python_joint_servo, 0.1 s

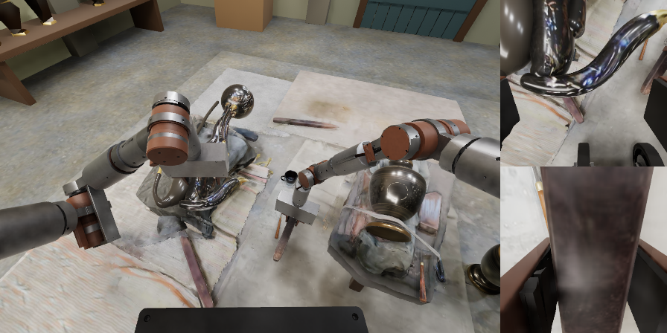R joints -20 95 96 39 -15 28 54, 608 -165 109, 6 0 -100, -45 -89 -3, 32. L joints -135 -95 149 -109 -28 127 -86, 541 123 457, 26 0 -97, 0 -100 -1, 72. Torso joints 10. Base. Camera 152 0 950, 66 0 -75, -1 -100 0
right.servo_j([-0.353, 1.661, 1.683, 0.676, -0.259, 0.484, 0.946])
right.gripper.move(0.032)
left.servo_j([-2.358, -1.654, 2.600, -1.906, -0.491, 2.225, -1.493])
left.gripper.move(0.072)
torso.move(0.010)
base.move(0.000, 0.000, 0.000)

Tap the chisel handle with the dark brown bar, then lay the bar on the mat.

right.servo_j([-0.467, 1.685, 1.685, 0.621, -0.286, 0.475, 0.951])
right.gripper.move(0.000)
